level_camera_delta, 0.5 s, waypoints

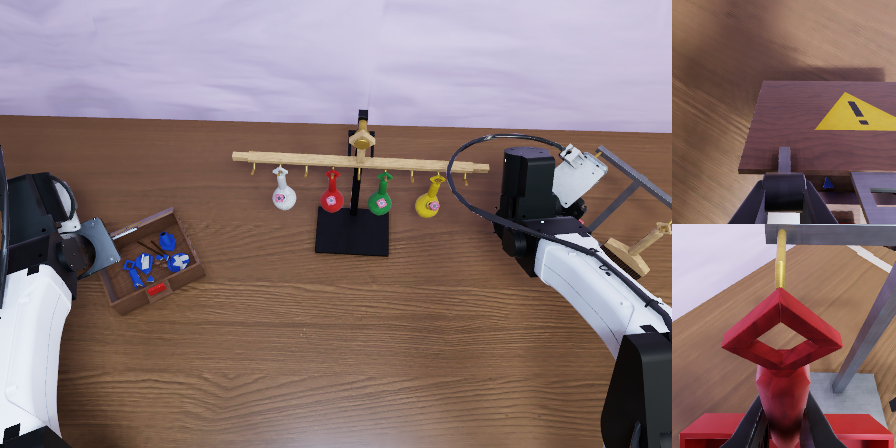R 383 668 425, 68 44 58, 65 -2 -76, 14. L -360 670 312, -27 84 47, 87 0 49, 18. Camera 849, 2 88 47, 100 -2 0

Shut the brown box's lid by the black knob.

R507503507501501497486 L527565451482499490495
